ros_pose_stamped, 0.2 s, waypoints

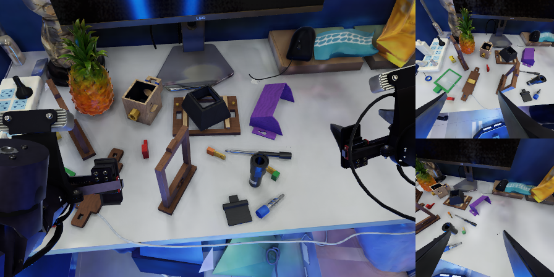R 330 -328 214, 86 7 -51, 8 -100 0, 88. L 357 111 213, 79 -16 -59, -18 -98 3, 88. Camera 71 -12 607, 59 -15 -80, -25 -97 0
right_pose: {position: {x: 0.3303, y: -0.3285, z: 0.2137}, orientation: {x: -0.867, y: -0.035, z: -0.496, w: 0.019}}
right_gripper: {position: 0.0878}
left_pose: {position: {x: 0.3566, y: 0.1113, z: 0.2129}, orientation: {x: 0.889, y: -0.074, z: 0.449, w: 0.055}}
left_gripper: {position: 0.0878}

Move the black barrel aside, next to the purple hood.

right_pose: {position: {x: 0.3396, y: -0.3231, z: 0.2148}, orientation: {x: -0.879, y: -0.062, z: -0.472, w: 0.030}}
left_pose: {position: {x: 0.3692, y: 0.1009, z: 0.2138}, orientation: {x: 0.905, y: -0.068, z: 0.417, w: 0.037}}
